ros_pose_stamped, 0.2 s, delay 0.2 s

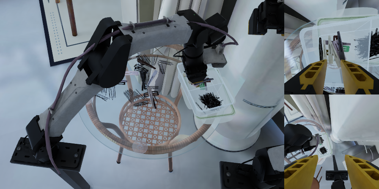R 275 -255 309, 46 -2 -89, 2 -100 3, 60. L 321 -119 59, 14 -21 -97, -96 -28 -7, 31. Camera -199 1 695, 54 7 -84, 12 -99 0
right_pose: {position: {x: 0.2749, y: -0.2552, z: 0.3086}, orientation: {x: 0.972, y: 0.011, z: 0.235, w: 0.012}}
right_gripper: {position: 0.0605}
left_pose: {position: {x: 0.3211, y: -0.1194, z: 0.0594}, orientation: {x: 0.792, y: -0.598, z: 0.118, w: 0.042}}
left_gripper: {position: 0.0308}

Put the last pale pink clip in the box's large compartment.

right_pose: {position: {x: 0.2752, y: -0.2551, z: 0.3084}, orientation: {x: 0.972, y: 0.011, z: 0.235, w: 0.011}}
right_gripper: {position: 0.0601}
left_pose: {position: {x: 0.3235, y: -0.1083, z: 0.1182}, orientation: {x: 0.783, y: -0.598, z: 0.164, w: 0.042}}
left_gripper: {position: 0.0305}
